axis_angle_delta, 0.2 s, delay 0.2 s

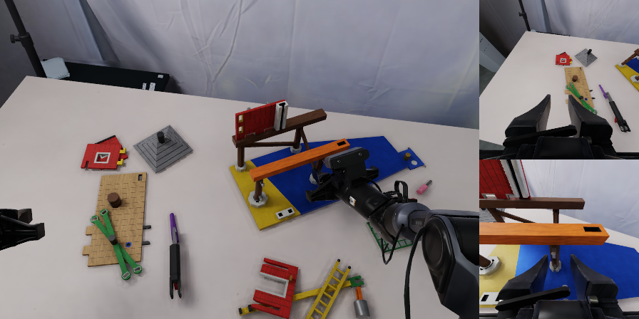R 495 -166 64, 76 45 -47, 52 -85 2, 39. L 210 349 211, 70 11 -70, 16 -99 0, 31. Camera -16 -55 734, 60 10 -79, 16 -99 0

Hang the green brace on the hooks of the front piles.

right position: 0.9 0.9 -0.4; rotation: 0.88 -0.10 -0.46 1.3; gripper: 4.0
left position: 0.0 0.0 0.0; gripper: 3.1
